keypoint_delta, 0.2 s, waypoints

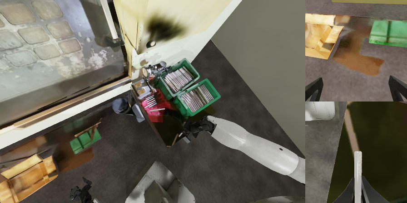R 367 730 26, -23 95 -20, -70 -2 71, 9. L -372 1083 -356, -67 59 46, 65 16 74, 89. Base. Head -50 31. Camera 788, 19 93 31, 98 -20 0

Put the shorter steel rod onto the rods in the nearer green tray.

R501498500492500508505500495 L500500500 B500500500
